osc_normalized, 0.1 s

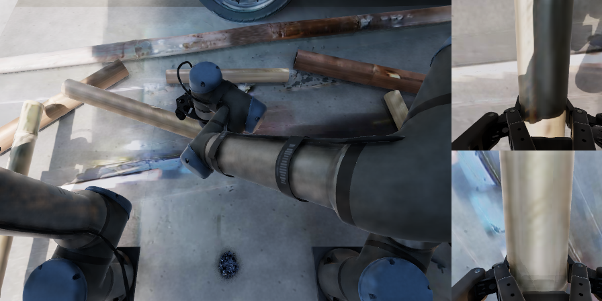R 434 46 116, 0 0 -100, 94 -35 0, 60. L 228 655 124, 3 0 -100, 7 -100 0, 50. Camera 77 2 848, 38 0 -92, 0 -100 0

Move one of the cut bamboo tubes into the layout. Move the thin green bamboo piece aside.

[0.000, 0.000, 0.000, 0.000, 0.000, 0.000, 0.55, -0.042, -0.011, -0.104, 0.002, 0.013, -0.022, 0.77]
